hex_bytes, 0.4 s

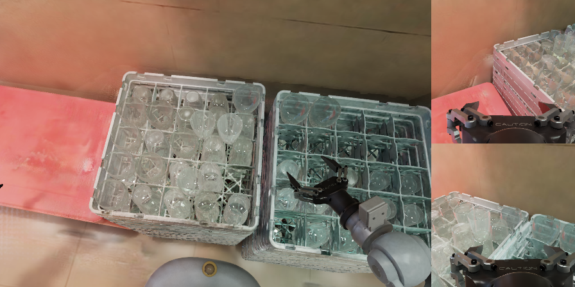R 226 736 233, -37 49 79, 90 0 43, 101. L -560 723 206, 52 59 62, 79 -5 -62, 101. Camera 1667, 0 93 37, 100 0 0

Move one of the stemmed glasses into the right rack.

916332B119357F7739000800800800800800800000
